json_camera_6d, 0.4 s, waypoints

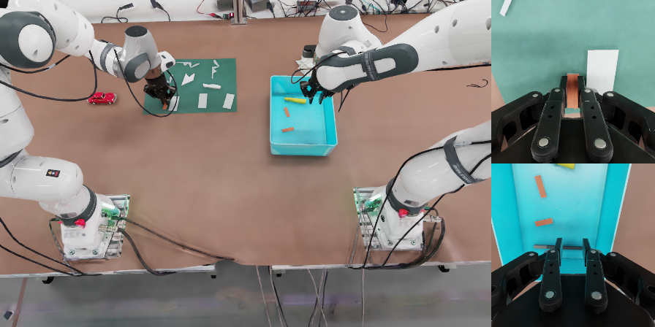R 248 -223 1039, 2 44 90, 100 -2 -2, 29. L -342 -264 1253, 3 46 89, 100 6 -6, 13. Camera 1028, -2 -43 -90
{"right": {"position": [0.248, -0.223, 1.039], "rotation": [-0.014, -0.900, 0.435, 1.000, -0.023, -0.015], "gripper": 0.029}, "left": {"position": [-0.342, -0.264, 1.253], "rotation": [0.079, -0.885, 0.459, 0.996, 0.056, -0.062], "gripper": 0.013}}

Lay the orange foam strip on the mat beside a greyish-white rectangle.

{"right": {"position": [0.248, -0.223, 1.039], "rotation": [-0.016, -0.900, 0.435, 1.000, -0.025, -0.014], "gripper": 0.029}, "left": {"position": [-0.342, -0.272, 1.252], "rotation": [0.078, -0.901, 0.426, 0.997, 0.064, -0.047], "gripper": 0.000}}
